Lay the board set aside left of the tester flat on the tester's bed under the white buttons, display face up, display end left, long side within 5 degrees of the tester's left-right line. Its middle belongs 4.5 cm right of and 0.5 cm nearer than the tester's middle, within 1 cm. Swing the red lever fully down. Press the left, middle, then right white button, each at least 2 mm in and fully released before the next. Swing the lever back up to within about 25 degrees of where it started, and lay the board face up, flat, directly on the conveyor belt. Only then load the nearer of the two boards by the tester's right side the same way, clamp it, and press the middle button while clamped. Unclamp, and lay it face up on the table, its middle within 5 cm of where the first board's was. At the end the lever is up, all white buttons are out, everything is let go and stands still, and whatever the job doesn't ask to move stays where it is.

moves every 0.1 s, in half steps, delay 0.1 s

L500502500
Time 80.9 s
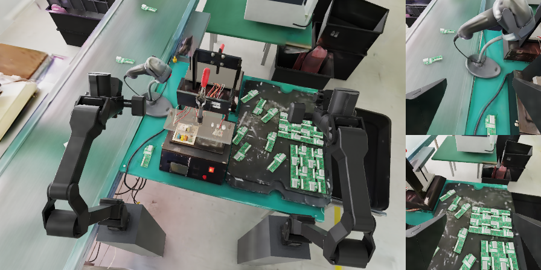C560 R595661371509560580600499490086 L440667380506566575600501492087

L500510500497504505500
L498520500494508509500
L498528500491514513500
L498538498488520518500
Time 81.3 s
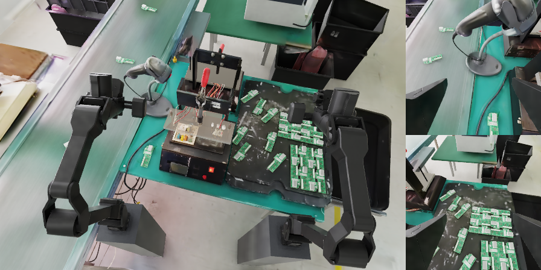C560 R595661371509560580600499490086 L440670380506568573599505487086

L501546496483524521500
L501552494483528521500
L500558492481532523500
L500562490481536523500
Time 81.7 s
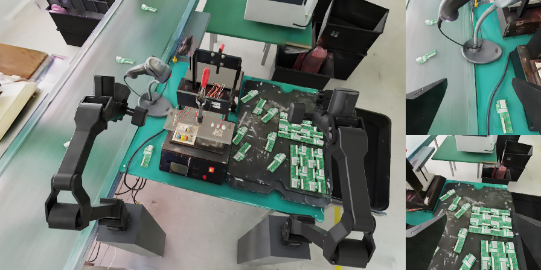C560 R595661371509560580600499490086 L440680378510578562593515466086

L501564484479540522500
L502566482480544520500
L500568478478546520500
L501568474478548518500
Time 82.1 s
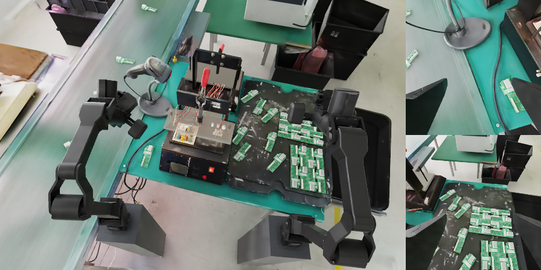C560 R595661371509560580600499490086 L441692375514587548578520441086

L502566472481550514500
L502564468482550511500
L503560466482552507500
L505556464483552505500
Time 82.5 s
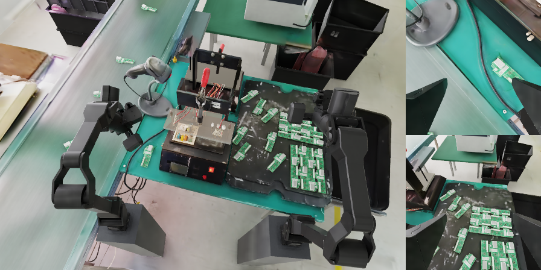C560 R595661371508560580600499490086 L441705368521593529551514415086

L505550464485550501500
L506546462486546499500
L505540464489544496500
L505536464491542494500
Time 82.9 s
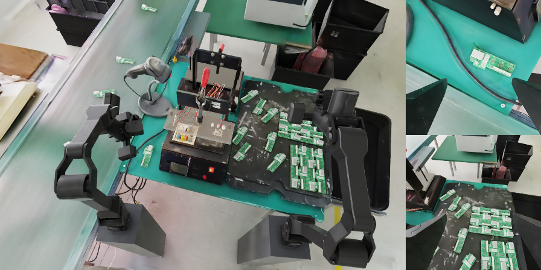C560 R595661371508560580600499490086 L442716359530595508516503401086

L507532467491538492500
L506526471493534493500
L505522475493528493500
L504518478495524493500
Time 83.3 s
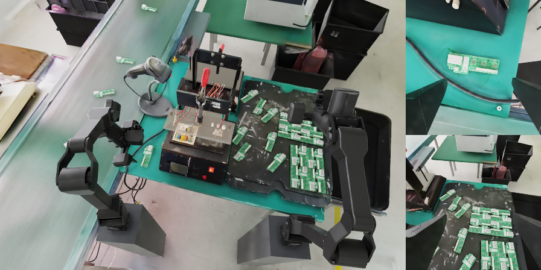C560 R595661371508560580600499490086 L443720353536593496495498400086

L504514482497520493500
L503508486499514494500
L502504492499508496500
hold
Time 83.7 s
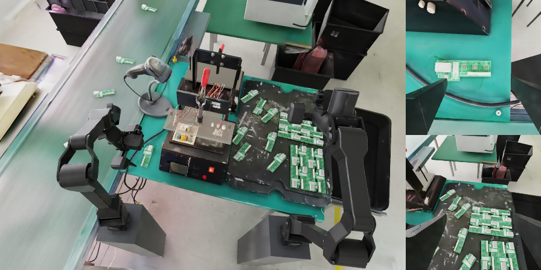C560 R595661371508560580600499490086 L444723350540591489482497402086

hold
hold
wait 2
L500502502502500500494
L502506500502500500494
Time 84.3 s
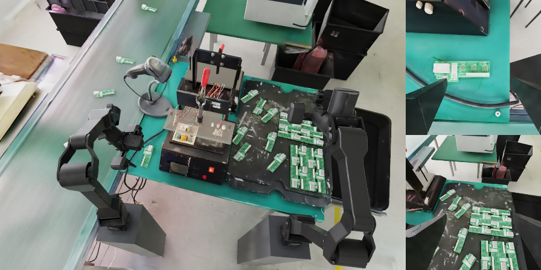C560 R595661371508560580600499490086 L444723349540591489482496402085

L502510498500500500488
L502510498500500500488
L504508499500500500488
L504510499500500500490
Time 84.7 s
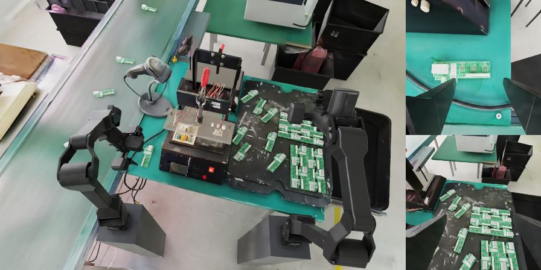C560 R595661371508560580600499490086 L444724349540591489481497402063

L504510499500498500489
L504510499
L502508500
L504508501
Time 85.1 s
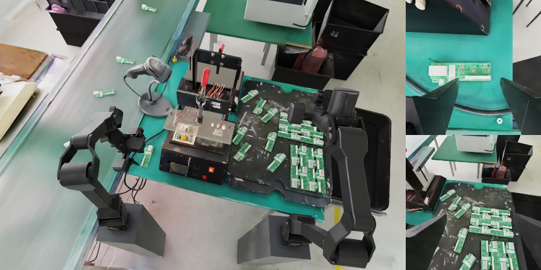C560 R595661371508560580600499490086 L445726349540591490482497402053

L504510499
L504510499
L504508499
L502508498502502500500
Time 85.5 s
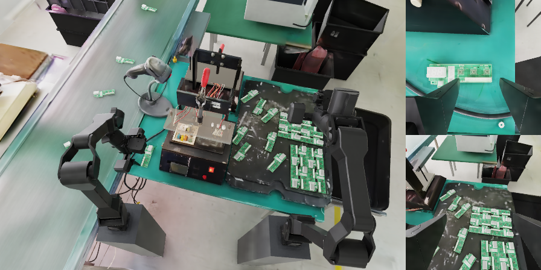C560 R595661371508560580600499490086 L446728349540591490482497402053

L502510498
L504510499
L504508501
L504510501
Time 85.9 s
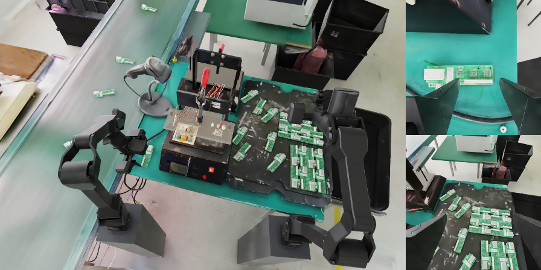C560 R595661371508560580600499490086 L446729349540591490481498402053

L502508500
L502508498
L502508498
L502508498
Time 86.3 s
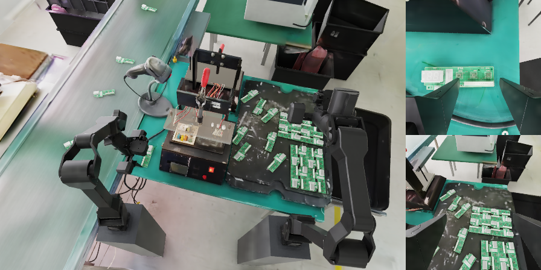C560 R595661371508560580600499490086 L447731349540591490481497402053

L500508500
L500508500
L500500500
L500500500
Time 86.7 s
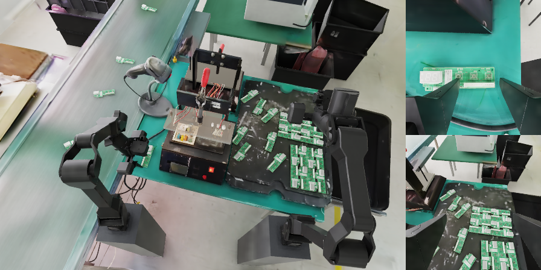C560 R595661371508560580600499490086 L447731349540591490481498402053

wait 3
L500500500
L500500500500500500494
L500500500500500500494
L500502498500500500488
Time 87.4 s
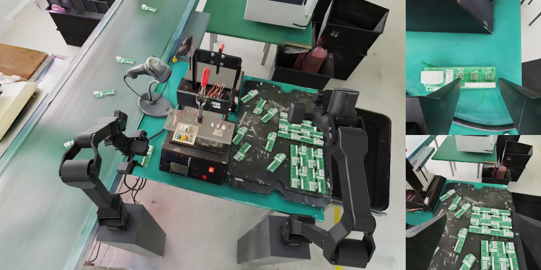C560 R595661371508560580600499490086 L447731349540591491481498402043

L500502498500500500488
L500500498500500500488
L498500498500500500491
L500500500500500500492
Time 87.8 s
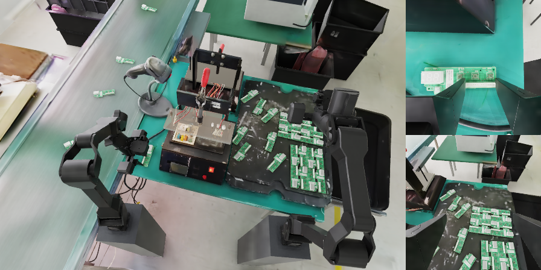C560 R595661371508560580600499490086 L447731349540591491481499402036

L498500498500500500494
L500500498498500500504
hold
hold
hold
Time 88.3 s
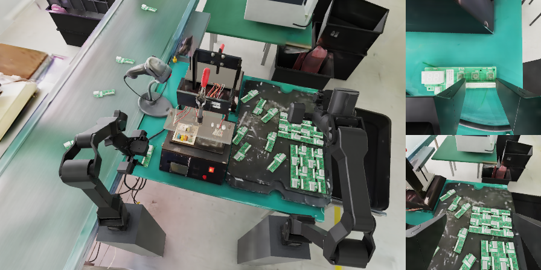C560 R595661371508560580600499490086 L447731349540591491481498402036

hold
L494486501
L489472502
L512450492500486508500
L534436482501472515500
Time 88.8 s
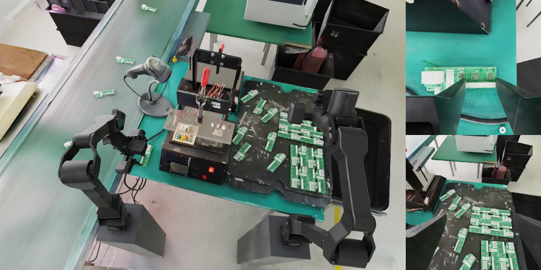C560 R595661371508560580600499490086 L447727348538592490482497402036

L546428477499464516500
L544428476499464516500
L544428474499466516500
L544428474499464516500
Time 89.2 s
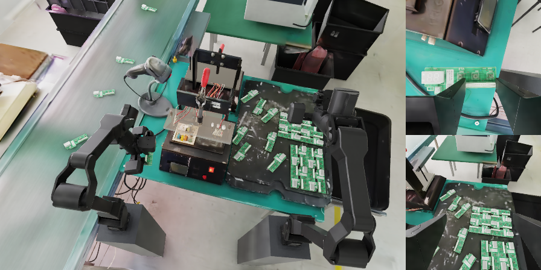C560 R595661371508560580600499490086 L455715344528596496505495400036

L544428474499466516500
L544428474499466516500
L544428474499466516500
L544428474499464514500
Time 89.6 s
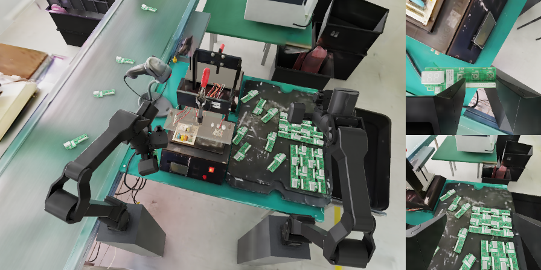C560 R595661371508560580600499490086 L465699339513599502531497405036

L526456485500478508500
L509484496502492502500
hold
hold
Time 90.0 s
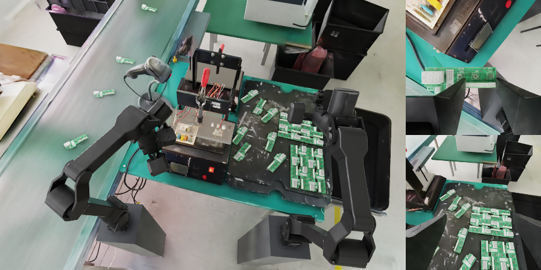C560 R595661371508560580600499490086 L469694337509600503541499409036

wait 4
L502500502
L507502506502496500500
L514506509502490500500
L524508513504484501500
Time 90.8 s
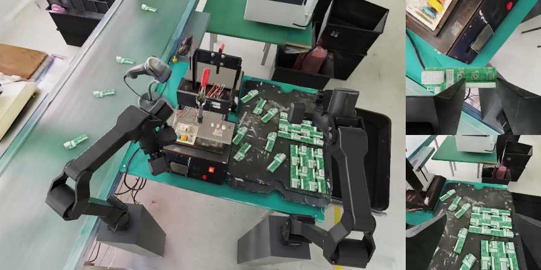C560 R595661371508560580600499490086 L470694338508600504543500410036

L531512518506480501500
L539512520508476500500
L545514519508472500500
L553516521509470498500
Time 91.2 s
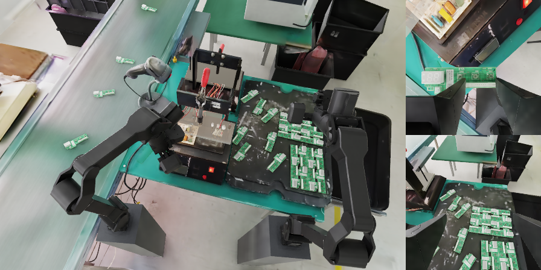C560 R595661371508560580600499490086 L476697341506599510555505417036

L558518518509468496500
L562520517512466492500
L565520513512466490500
L565520509512466490500
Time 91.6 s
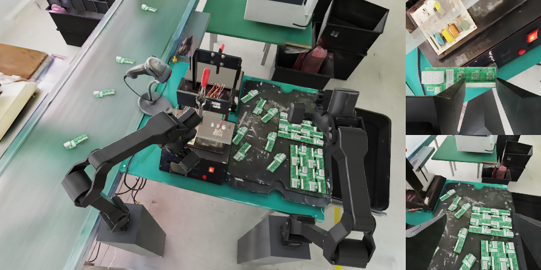C560 R595661371508560580600499490086 L489701345506598521575510434036

L566520505510466490500
L567518501511468488500
L564518499509470486500
L560516494509472484500
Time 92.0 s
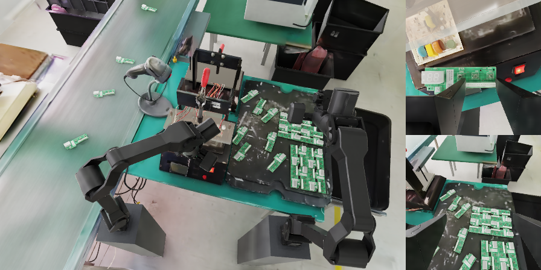C560 R595661371508560580600499490086 L501705346507595529587509451036

L555516493507474485500
L546514493507478487500
L538512491504484489500
L526508493504488493500
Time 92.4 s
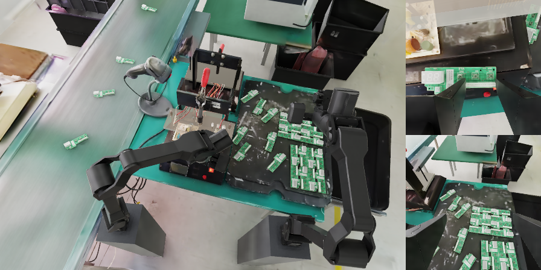C560 R595661371508560580600499490086 L511708345510593537594503467036

L515506495501492496500
L506502499
hold
hold
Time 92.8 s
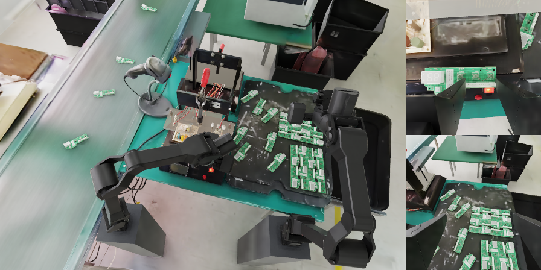C560 R595661371508560580600499490086 L514709344510592538596501472036

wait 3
L502500502
L501504504
L501506506
L501508506
L501510504
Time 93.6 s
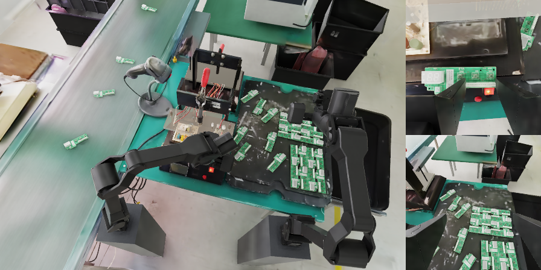C560 R595661371508560580600499490086 L514710345511592538596501472036

L501510506
L501508504
L501506506
L501508506500502500500
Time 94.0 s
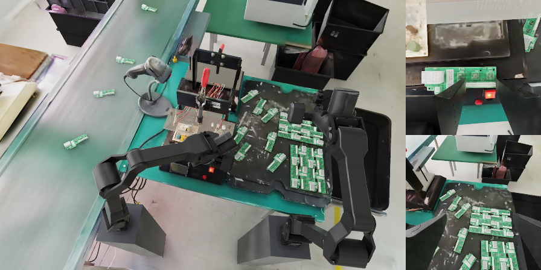C560 R595661371508560580600499490086 L514711347511592538596501472036

L501508506
L502506502
L502506502
L500508500
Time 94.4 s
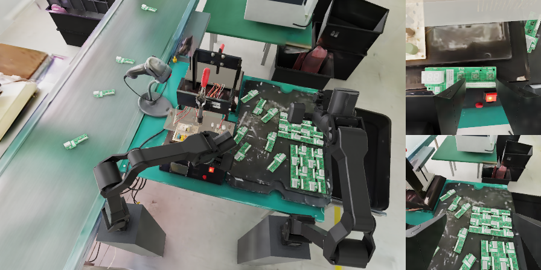C560 R595661371508560580600499490086 L514712347511592538596500471036

L500508500
L500508498
L500508498
L500508500
